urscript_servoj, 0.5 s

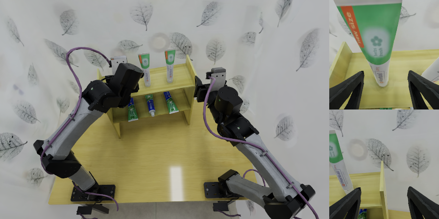R joints 30 55 65 -11 20 4, 318 -193 445, 99 17 -3, 17 -98 -6, 59. L joints -49 94 121 -68 -51 -34, 338 122 442, 89 15 -42, 16 -99 -2, 59. Camera -183 -42 959, 57 1 -82, -2 -100 -2
servoj([0.5261, 0.9652, 1.1258, -0.1877, 0.3568, 0.0692]) # right
rq_move(86) # right
servoj([-0.8610, 1.6383, 2.1052, -1.1946, -0.8879, -0.5848]) # left
rq_move(87) # left

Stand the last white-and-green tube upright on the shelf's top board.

rq_move(84) # right
servoj([-0.9659, 1.6017, 2.1350, -1.3715, -0.9764, -0.7359]) # left
rq_move(85) # left
